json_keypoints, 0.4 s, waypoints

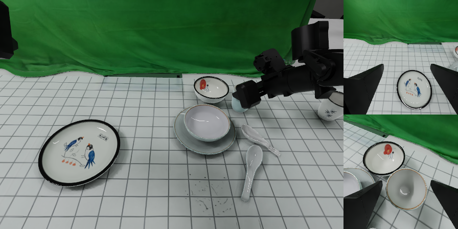R 516 -205 79, 61 35 -71, 49 -87 1, 86. L 356 303 287, 77 1 -64, 1 -100 1, 84. Camera 96 35 426, 68 -4 -74, -2 -100 3
{"right": {"points": [442.1, -246.4, 163.7, 489.6, -158.8, 78.4, 542.1, -251.0, 79.0]}, "left": {"points": [263.7, 302.5, 363.6, 357.1, 251.0, 287.8, 355.6, 355.2, 286.9]}}

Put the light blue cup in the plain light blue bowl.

{"right": {"points": [442.0, -246.1, 145.5, 489.7, -158.8, 60.0, 542.0, -251.0, 60.8]}, "left": {"points": [263.7, 302.5, 363.9, 357.1, 251.0, 288.1, 355.6, 355.2, 287.1]}}
